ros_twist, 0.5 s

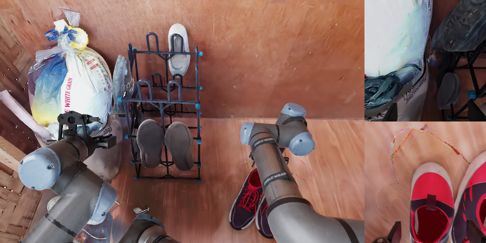R 400 -335 124, -33 15 -93, -43 -90 0, 82. L 377 283 412, 68 1 -73, 1 -100 0, 88. Camera -3 0 1065, 56 1 -83, 3 -100 0

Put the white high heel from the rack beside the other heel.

right_twist: {linear: {x: 0.001, y: 0.001, z: 0.001}, angular: {x: 0.00, y: 0.00, z: 0.00}}
right_gripper: {position: 0.082}
left_twist: {linear: {x: 0.000, y: 0.000, z: 0.000}, angular: {x: 0.00, y: 0.00, z: 0.00}}
left_gripper: {position: 0.088}
